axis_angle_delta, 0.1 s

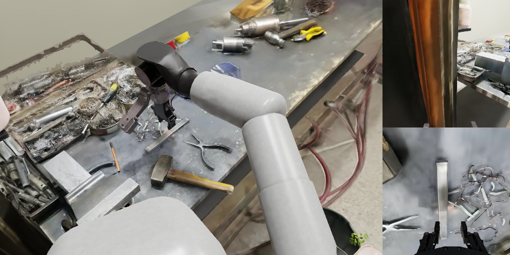R 614 -232 63, 15 -11 -98, 93 35 11, 35. L 250 436 131, 89 -35 -28, -37 -93 1, 71. Camera -43 -10 795, 61 -29 -74, -44 -90 -1

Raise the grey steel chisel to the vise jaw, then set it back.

right position: -0.4 -0.3 0.1; rotation: 0.13 0.86 -0.49 1.1; gripper: 3.6
